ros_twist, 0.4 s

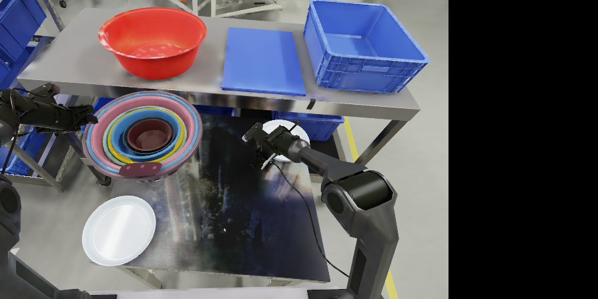R 477 -181 31, 47 -8 -88, -59 71 -38, 17. L 467 393 173, 56 -19 -81, -19 92 -34, 47. Camera -14 8 701, 60 -4 -80, -1 -100 4

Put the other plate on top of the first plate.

right_twist: {linear: {x: -0.040, y: 0.043, z: 0.076}, angular: {x: 0.05, y: 0.05, z: -0.06}}
right_gripper: {position: 0.018}
left_twist: {linear: {x: 0.000, y: 0.000, z: 0.000}, angular: {x: 0.00, y: 0.00, z: 0.00}}
left_gripper: {position: 0.047}
